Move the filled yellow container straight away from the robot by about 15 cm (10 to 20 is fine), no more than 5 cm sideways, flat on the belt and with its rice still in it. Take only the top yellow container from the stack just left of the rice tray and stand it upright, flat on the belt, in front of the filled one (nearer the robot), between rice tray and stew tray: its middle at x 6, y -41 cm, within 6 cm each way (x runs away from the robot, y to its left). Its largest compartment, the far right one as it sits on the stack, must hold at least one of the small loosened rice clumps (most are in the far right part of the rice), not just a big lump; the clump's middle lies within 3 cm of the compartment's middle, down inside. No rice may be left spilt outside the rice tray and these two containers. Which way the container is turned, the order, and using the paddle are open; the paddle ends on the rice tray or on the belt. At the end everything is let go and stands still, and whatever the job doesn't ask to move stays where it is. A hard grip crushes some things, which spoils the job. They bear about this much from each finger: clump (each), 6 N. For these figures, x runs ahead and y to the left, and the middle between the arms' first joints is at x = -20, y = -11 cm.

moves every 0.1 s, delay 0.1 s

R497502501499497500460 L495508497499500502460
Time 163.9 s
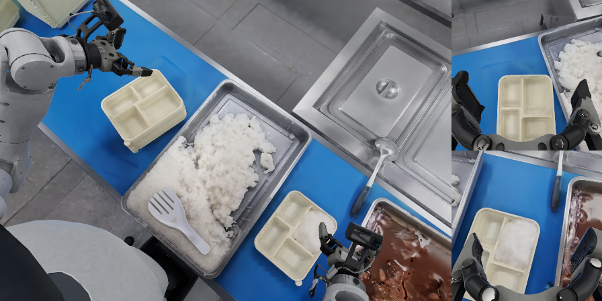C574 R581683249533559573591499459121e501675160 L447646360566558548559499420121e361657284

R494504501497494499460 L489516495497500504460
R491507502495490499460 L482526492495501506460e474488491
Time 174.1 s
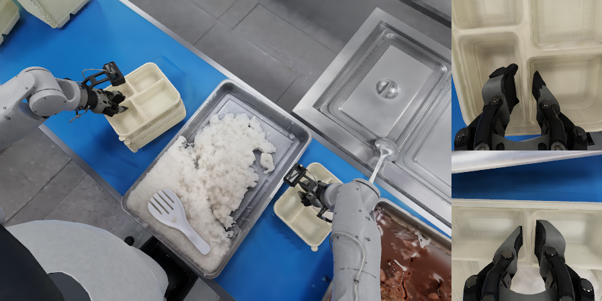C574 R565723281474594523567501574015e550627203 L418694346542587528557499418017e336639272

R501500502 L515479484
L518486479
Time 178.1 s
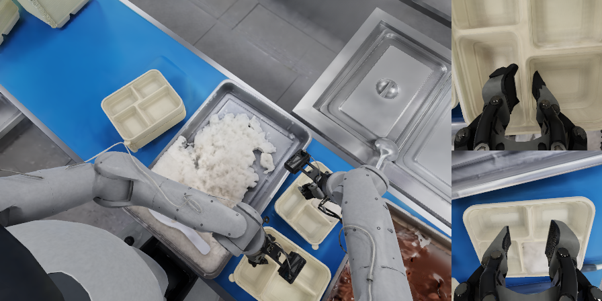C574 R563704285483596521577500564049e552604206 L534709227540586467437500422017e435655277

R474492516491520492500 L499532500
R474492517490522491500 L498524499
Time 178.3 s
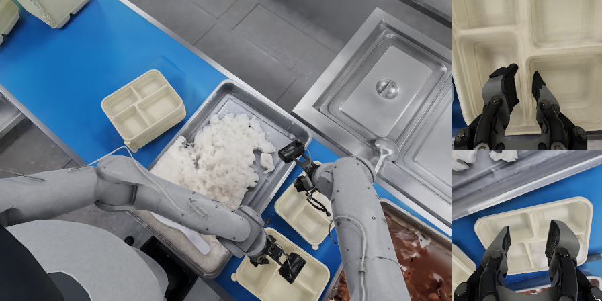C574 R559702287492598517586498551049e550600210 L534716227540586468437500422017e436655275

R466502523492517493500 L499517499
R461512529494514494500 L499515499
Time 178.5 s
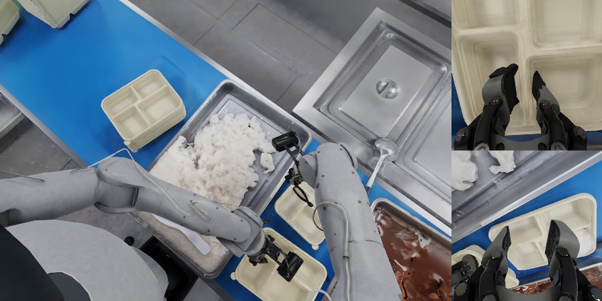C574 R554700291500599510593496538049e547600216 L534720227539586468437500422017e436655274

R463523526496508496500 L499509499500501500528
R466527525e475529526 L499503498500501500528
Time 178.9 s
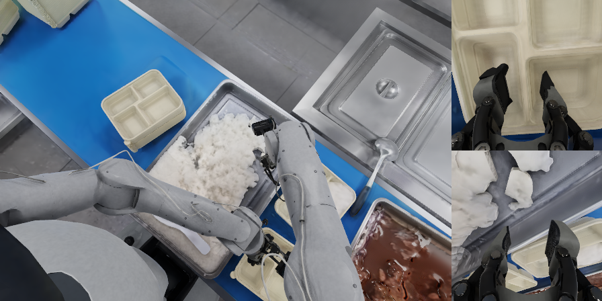C574 R540708302506600506595493529049e537608228 L534723227539586468437500422041e436655274

R490511507 L496491503
R498505503 L492482506e494498516
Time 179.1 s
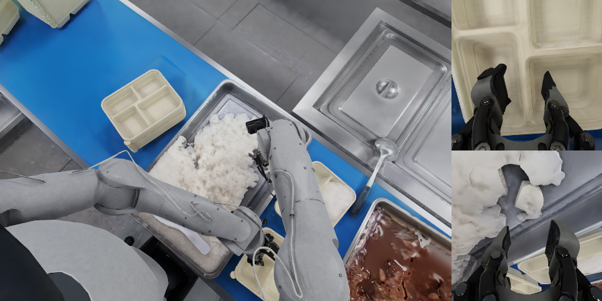C574 R537711304505600505595494529049e534611230 L534723227539586468437500423043e436655274

R503502501 L487472513e488498523
R502502500 L483466518
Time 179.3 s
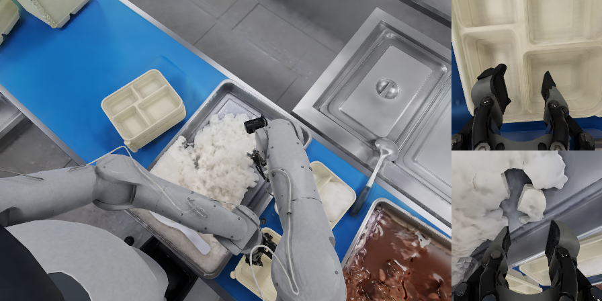C574 R536711304505600505595494529049e534611231 L532719227539586467437499422043e434655276

R501502500 L474464527
R502501500 L466466535
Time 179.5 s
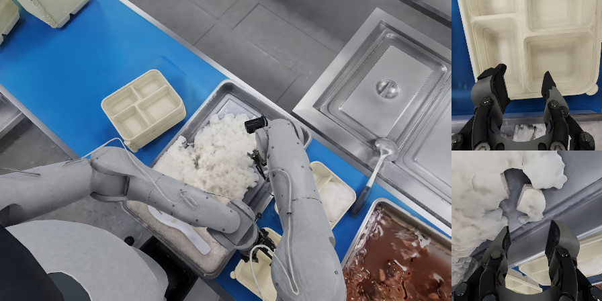C574 R536711304505600505595494529049e533612231 L527711232539586467437499423043e430655283

R502501500 L460473543501498500500
L458476544501497499500
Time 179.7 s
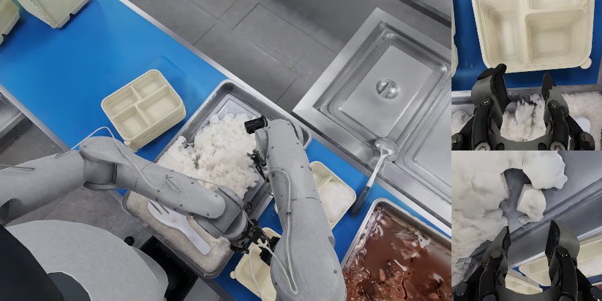C574 R536712304505600506596494529049e533611231 L519705239539586468437499422043e422655290

L455484545500494499500
L453489545500491499500
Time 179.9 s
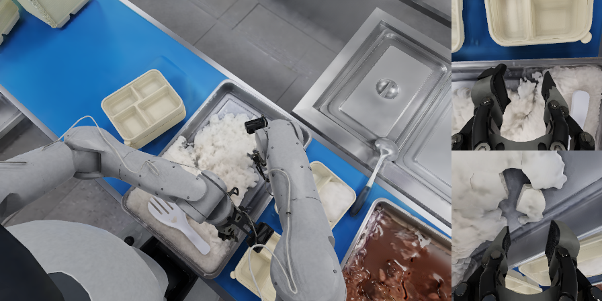C574 R537712304505600506596493529049e533611231 L511700248540586469439500421043e412655296

L451493545500490500500
L450493544500490500500
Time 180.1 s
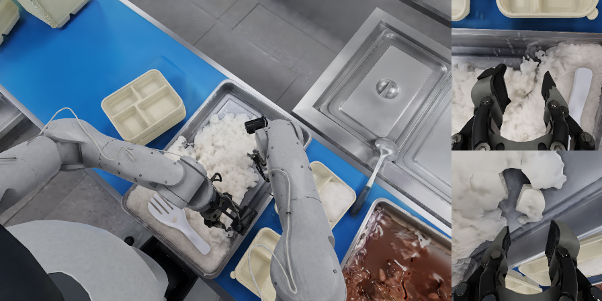C574 R537712304505600506596493529049e533611231 L501698257543586472445500417043e400654301

L451493544500490499500
L452493543500490499500
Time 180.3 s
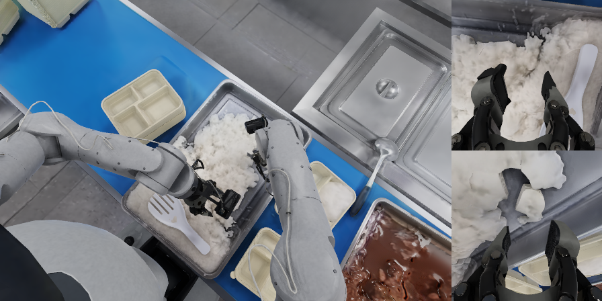C574 R537712304505600506596493529049e533611231 L491696266545585474451500413043e388651304

L458494539500491500500
L463495534500493500500
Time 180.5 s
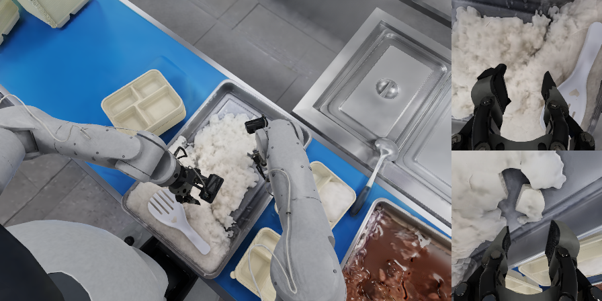C574 R537712304505600506596493529049e533611231 L482695274548585477457500410043e375646305

L471496526500495500500
L477498521501495500500
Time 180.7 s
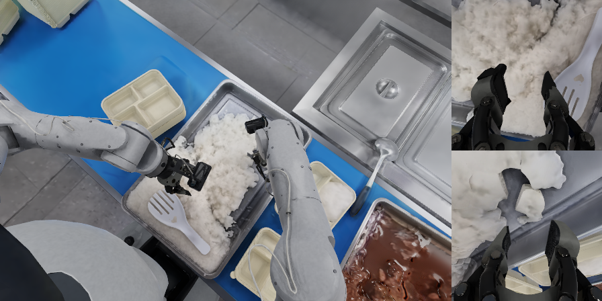C574 R537712304505600506596493529049e533611231 L476693281549585479461500408043e367641306

L488499510
L495501503
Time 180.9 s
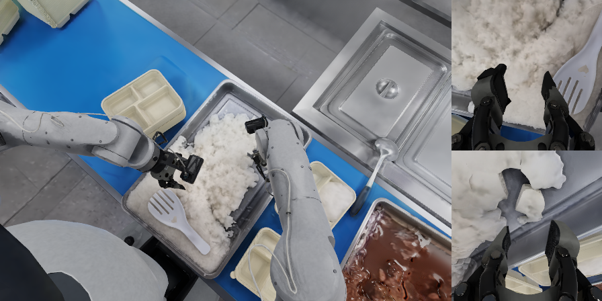C574 R537712304505600506596493529049e533611231 L472693284550585481463501407043e362638306

hold
hold
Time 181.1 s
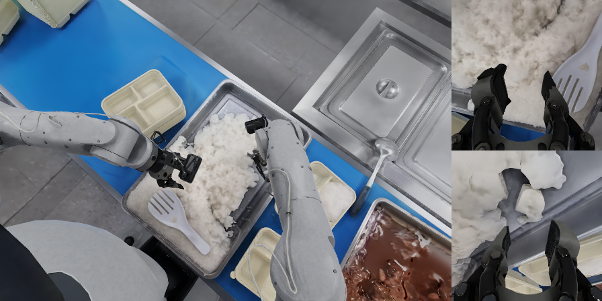C574 R537712304505600506596493529049e533611231 L471693284550585481464501407043e361637306

hold
R500508501
R500516501
R498520499
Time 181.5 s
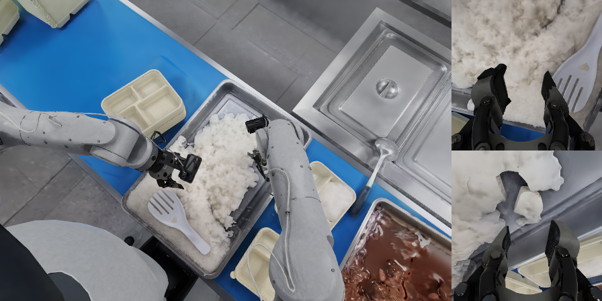C574 R537713305506600506596493528049e533612231 L471693284550585481464501407043e361637306

R498518498
R498516499
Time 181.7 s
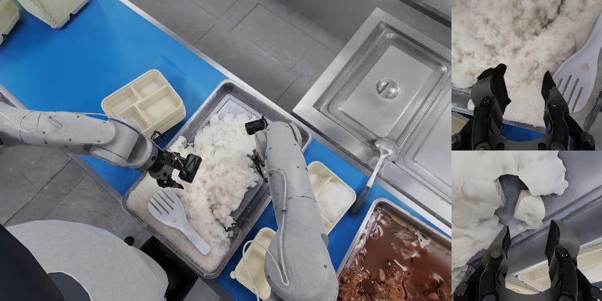C574 R537717305506600506596493528049e531615232 L471693284550585481464501407043e361637306

R499516498
R498516498
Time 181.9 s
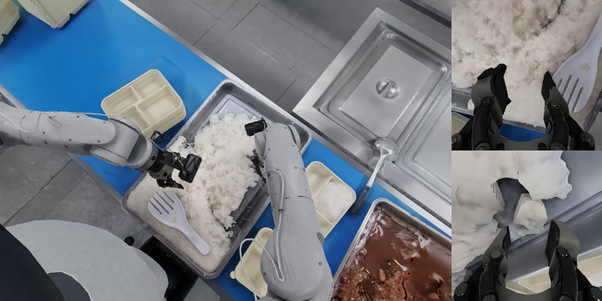C574 R537719305506600506596493528049e530617232 L471693284550585481464501407043e361637306

R499515498
R498510499
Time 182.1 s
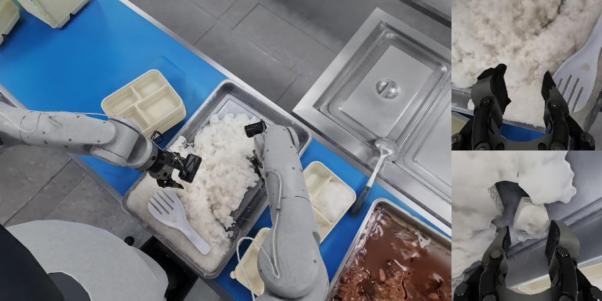C574 R537722305506600506596493528049e529619233 L471693284550585481464501407043e361637306

R499504499
R499501499500500500495
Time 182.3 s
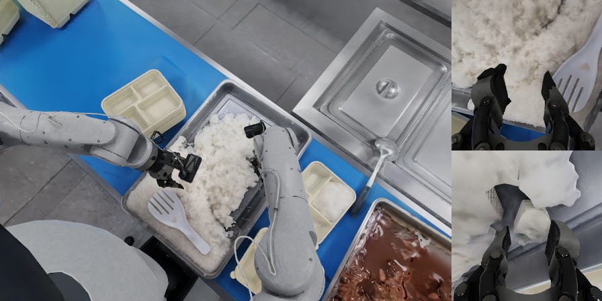C574 R537724305506600506596493528049e528620233 L471693284550585481464501407043e361637306

R499501499500500500495
R500501499500500500495
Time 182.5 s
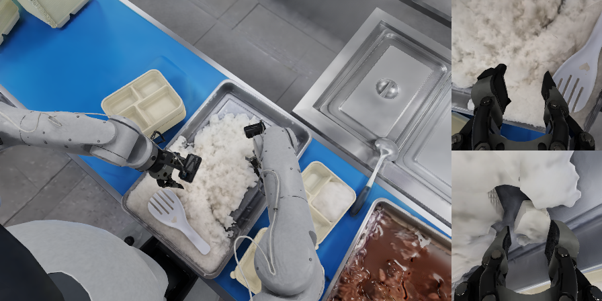C574 R537724305506600506596493528046e528620233 L471693284550585481464501407043e361637306

R500501499500500500495
R500501499499500500495
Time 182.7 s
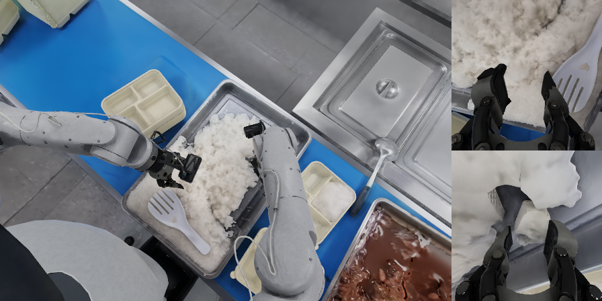C574 R537724305506600506596493528043e528620233 L471693284550585481464501407043e361637306

R499501499499500500495
R499501500500500501495
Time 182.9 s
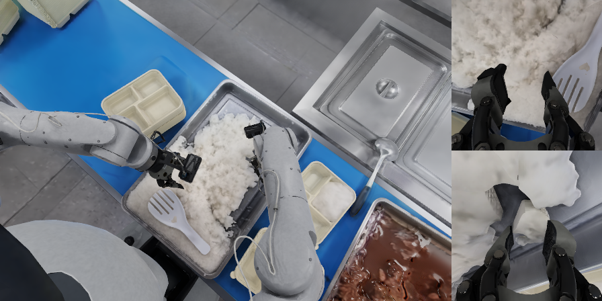C574 R537724304506600506596493528040e528621233 L471693284550585481464501407043e361637306

hold
hold
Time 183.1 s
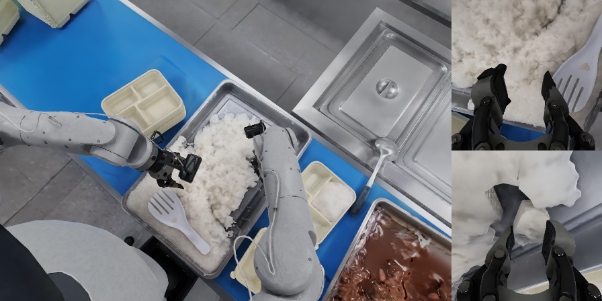C574 R537724305506600506596493528038e528621233 L471693284550585481464501407043e361637306

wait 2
R499492499
R499484499
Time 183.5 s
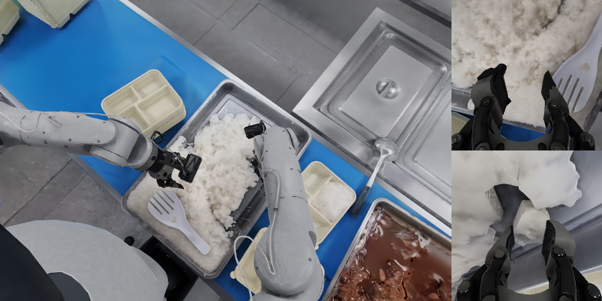C574 R537724304505600506596494528038e528620233 L471693284550585481464501407043e361637306

R501474499
R503468499
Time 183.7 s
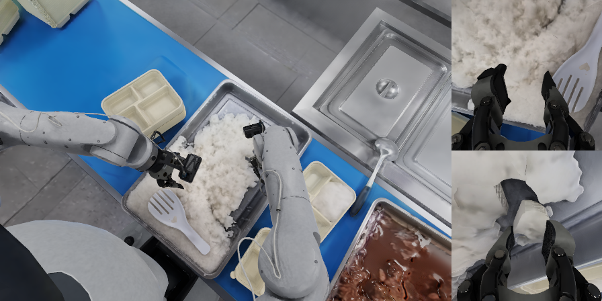C574 R536721304504600505596494528038e530618232 L471693284550585481464501407043e361637306

R503468498e516482490
R503470498e515485489
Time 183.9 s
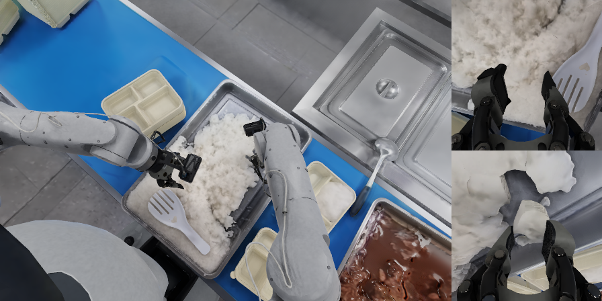C574 R536715303505600505596494528038e533613231 L471693284550585481464501407043e361637306

R502482499
R503493501
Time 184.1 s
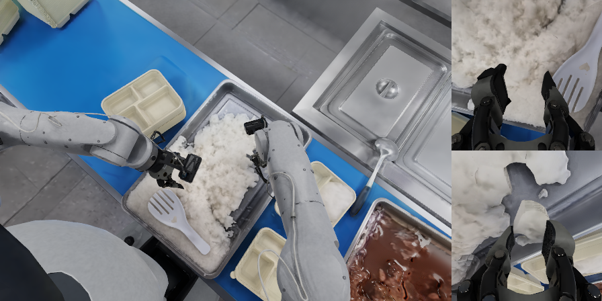C574 R536710303504600505596494528038e535611229 L471693284550585481464501407043e361637306

R502499500
R502499500
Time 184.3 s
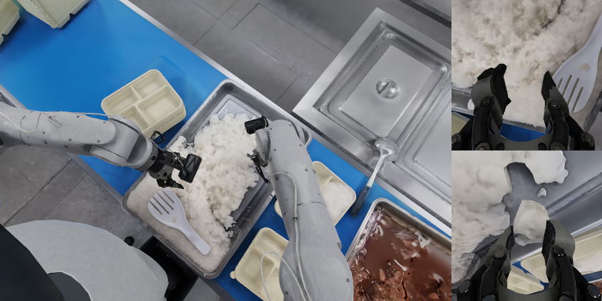C574 R536709303505600506596494528038e536610228 L471693284550585481464501407043e361637306

R502499500
R503499501
R502499501
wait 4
R501496490500498499500
R502493480500496500500
R504490466500494500500
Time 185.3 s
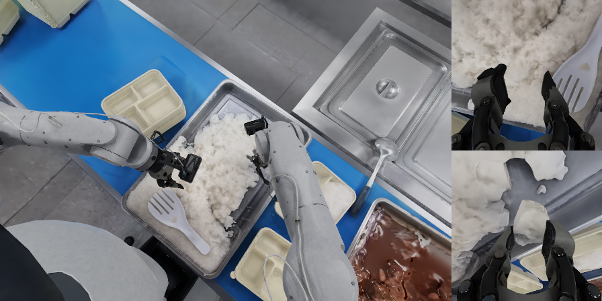C574 R536708302506600506595493529038e537609228 L471693284550585481464501407043e361637306

R506488458500493500500
R506489446500491501500
